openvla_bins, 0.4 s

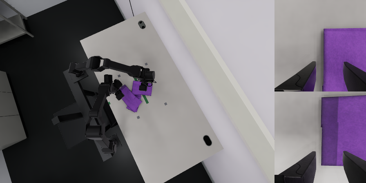R -172 -16 838, 18 -1 98, 64 76 -11, 34. L 84 -84 831, 38 18 91, -16 98 -13, 34. Camera 879, 0 -12 -99

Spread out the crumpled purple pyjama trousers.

129 127 135 128 128 130 107 130 129 134 127 132 128 108
